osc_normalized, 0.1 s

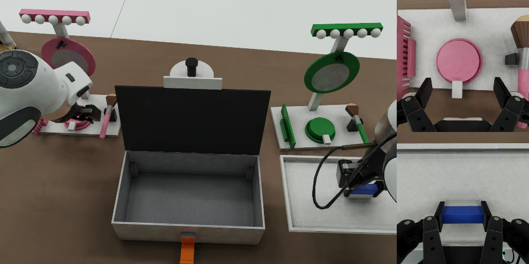R 355 -288 149, 2 -1 -100, 6 -100 1, 51. L 549 357 48, 41 9 -91, 7 -100 -7, 87. Camera 36 4 733, 59 4 -81, 9 -100 1

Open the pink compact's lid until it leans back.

[-0.003, -0.001, -0.001, -0.001, -0.003, -0.002, 0.76, -0.028, -0.002, -0.002, 0.014, -0.052, 0.006, -0.96]
